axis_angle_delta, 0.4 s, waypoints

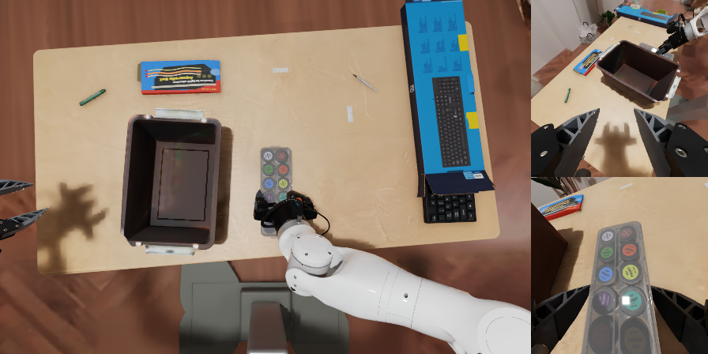R 472 -20 25, 58 21 -79, 1 -97 -25, 83. L 460 436 251, 33 -52 -79, -85 -53 0, 49. Camera 444 18 875, 9 -1 -100, 0 -100 1

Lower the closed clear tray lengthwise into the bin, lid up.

right position: -0.5 0.0 -0.7; rotation: 0.55 -0.81 -0.19 2.2; gripper: 4.2
left position: 0.0 0.0 0.0; rotation: -0.44 -0.54 0.72 0.1; gripper: 5.0
